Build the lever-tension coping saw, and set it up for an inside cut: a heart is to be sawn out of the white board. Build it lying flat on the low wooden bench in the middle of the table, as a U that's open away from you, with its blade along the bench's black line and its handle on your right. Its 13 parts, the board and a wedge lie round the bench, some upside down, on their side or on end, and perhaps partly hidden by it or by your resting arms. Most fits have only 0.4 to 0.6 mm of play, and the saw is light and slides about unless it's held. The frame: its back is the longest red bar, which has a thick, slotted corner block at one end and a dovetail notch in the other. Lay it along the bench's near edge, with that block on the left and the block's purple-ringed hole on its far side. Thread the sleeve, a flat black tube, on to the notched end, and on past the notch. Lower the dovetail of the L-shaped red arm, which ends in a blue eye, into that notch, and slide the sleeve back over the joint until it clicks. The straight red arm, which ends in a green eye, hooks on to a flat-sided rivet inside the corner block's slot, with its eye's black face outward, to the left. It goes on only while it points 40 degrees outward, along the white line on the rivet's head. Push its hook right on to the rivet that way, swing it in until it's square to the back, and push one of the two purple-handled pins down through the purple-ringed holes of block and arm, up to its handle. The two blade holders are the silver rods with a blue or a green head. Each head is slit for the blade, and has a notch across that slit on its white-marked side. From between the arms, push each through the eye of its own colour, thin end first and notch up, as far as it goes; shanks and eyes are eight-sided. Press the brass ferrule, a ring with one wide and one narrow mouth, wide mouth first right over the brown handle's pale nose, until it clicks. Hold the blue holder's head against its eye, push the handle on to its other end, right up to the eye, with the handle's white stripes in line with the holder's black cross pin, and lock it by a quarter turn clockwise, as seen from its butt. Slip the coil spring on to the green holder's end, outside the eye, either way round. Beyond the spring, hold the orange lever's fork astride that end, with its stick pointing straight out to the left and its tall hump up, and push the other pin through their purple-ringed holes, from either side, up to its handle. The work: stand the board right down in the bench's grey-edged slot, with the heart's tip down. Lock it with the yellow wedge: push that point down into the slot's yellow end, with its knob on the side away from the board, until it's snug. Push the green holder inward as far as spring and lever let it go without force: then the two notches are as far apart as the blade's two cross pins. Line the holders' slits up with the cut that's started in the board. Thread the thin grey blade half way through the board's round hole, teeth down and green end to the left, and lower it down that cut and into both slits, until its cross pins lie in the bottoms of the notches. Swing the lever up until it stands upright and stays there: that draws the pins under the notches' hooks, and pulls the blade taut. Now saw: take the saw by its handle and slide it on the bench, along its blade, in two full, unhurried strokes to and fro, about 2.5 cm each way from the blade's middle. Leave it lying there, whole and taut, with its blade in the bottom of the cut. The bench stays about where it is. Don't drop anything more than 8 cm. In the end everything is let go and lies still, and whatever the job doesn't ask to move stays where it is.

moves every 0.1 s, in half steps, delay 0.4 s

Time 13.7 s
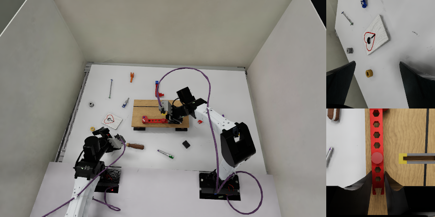C562 R506722348429570500501501600022 L424731334523548584541574446085

R500506502
R500506500
R498506500
R500506500
R500506500
R500506498
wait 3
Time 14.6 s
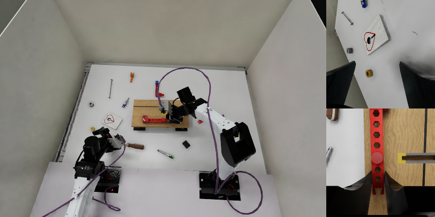C562 R506722348429570500502501600022 L424731334523548584541574446085

hold
R500496500
R500494500
R500494500502500500514
R500494500
R500494502
R502496500502500500489
R502496500500500500488
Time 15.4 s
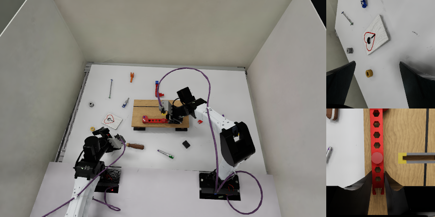C562 R506722348429570500502501600023 L424731334523548584541574446085

R502496500500500500491
R502496500
R502496500
R502496500
R502496500500500498512
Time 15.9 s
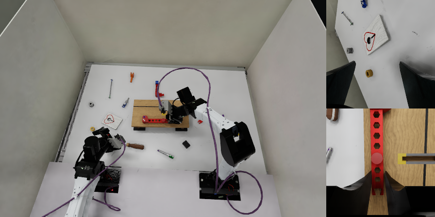C562 R506722348428570500501501600023 L424731334523548584541574446085

R502496500500500498512
R502496500500500498509
R502496500
R500496502
R500496504
R506482504
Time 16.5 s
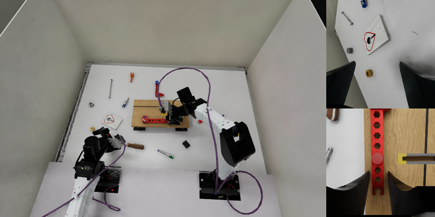C562 R506722348429570500501502600035 L424731334523548584541574446085

R510468505
R516452505
R522438502
R529426488502506498510
R534420473502510496510
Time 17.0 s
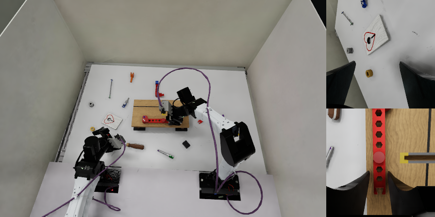C562 R507722347429571499501503600035 L424731334523548584541574446085

R549450428497532488507
R564484393494554478500
R581530372490576477500
R581560376492586478500
R580578412497594490500
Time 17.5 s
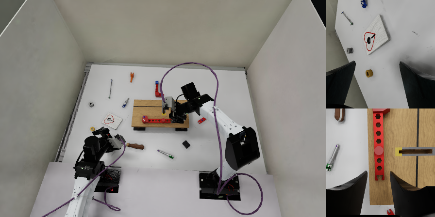C562 R511709346429570503504499600044 L424731334523548584541574446085

R578586438502600498500
R572590465507602510500
R565588479509602519500
R539578507511580519500
R518568527509560515500
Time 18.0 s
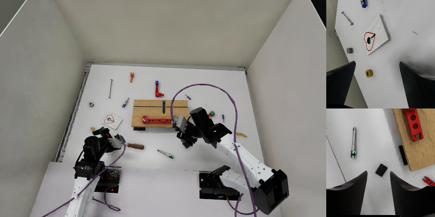C562 R525714320442578524539500592044 L424731334523548584541574446085

R499538538509538509500
R494522534506524506500
R494506527508516505500
R495504520508512505500
R497504518508510503500
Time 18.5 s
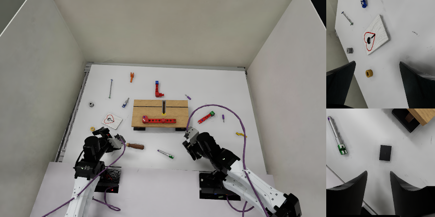C562 R535730313454574549574502567044 L424731334523548584541574446085

R501508514508510501500
R501508512506508500500
R501504508504506500500
R498500506
hold
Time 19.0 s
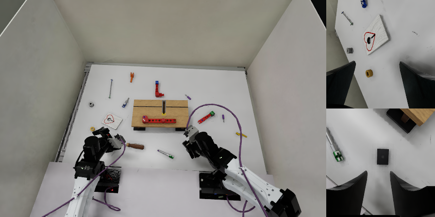C562 R534731315455573552577503564044 L424731334523548584541574446085

hold
R502504498
R502504498
R502504498
hold
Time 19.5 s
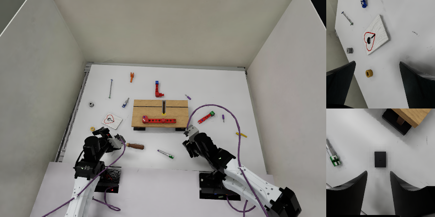C562 R534731317457571555579501561044 L424731334523548584541574446085

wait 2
R496516506
R495528512
R491532517
R489526519
R485514521506498506500
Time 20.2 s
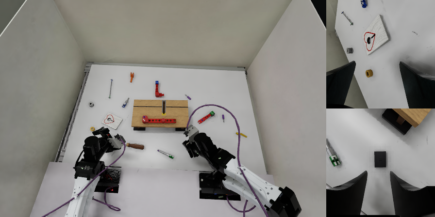C562 R534732317457571555579501561044 L424731334523548584541574446085

R483504521509496507500
R483502519509496507500
R487502515506496506500
R487504513506496506500
R489506513504498504500
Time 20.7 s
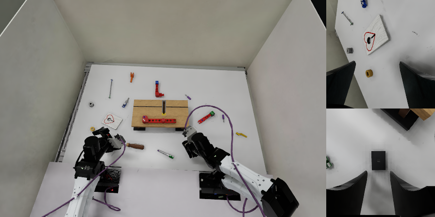C562 R534740318459574554580500560044 L424731334523548584541574446085

R489506513
R491502511
R493496509504498504500
R496496504
R496496502
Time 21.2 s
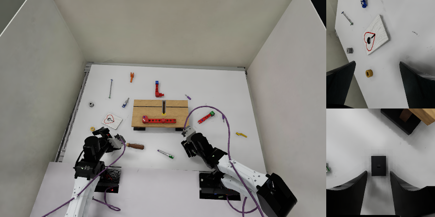C562 R533742319458573554580500561044 L424731334523548584541574446085

R496496502
R496496502
R498496502502498502471
R498498502502498502471
R498498502500498502479
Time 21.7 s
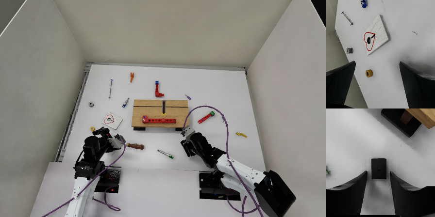C562 R532742320458572555580501561044 L424731334523548584541574446085

R498498500500498502489
R500498500500500500489
R500498500500500500489
hold
hold
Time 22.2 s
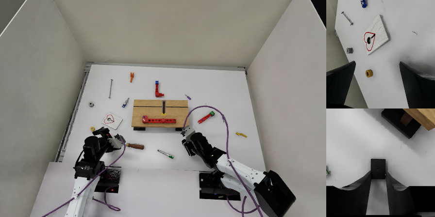C562 R532742320457572555579501561027 L424731334523548584541574446085

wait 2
R500486500 L522482496494510494460
R500474500 L542466495487520489460
R500456500 L580432496474536478462
R498440502 L615400504467550466489
R495418510497488492490 L640388516461558457493
R495408512493476484490 L652394523459560453500
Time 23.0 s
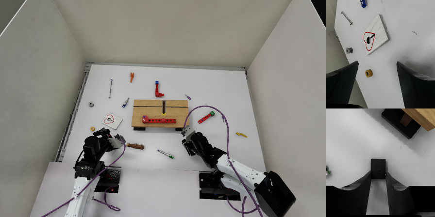C562 R532741320456571555579501561027 L425731333524552582540572443047

R495416520488456475490 L661410531454558451500
R496430524484440469490 L667418534450558449500
R494448529480426469490 L671434542446554450500
R490454529478416476490 L674446544444552450500
R487448539483410489490 L665476532447548454500
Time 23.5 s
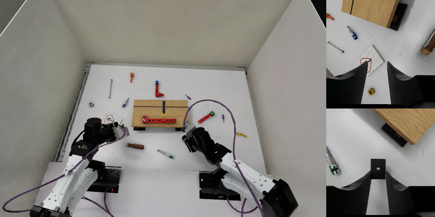C562 R531728323455571554576499565027 L443716337552563558530550419036

R483444545486406503490 L654490525453542455500
R484446555493406517490 L613508508467530466500
R482448561496408528490 L578516496480518473500
R483488537498426530490 L545500491493510480500
R481526513498444528490 L529486492499506482500
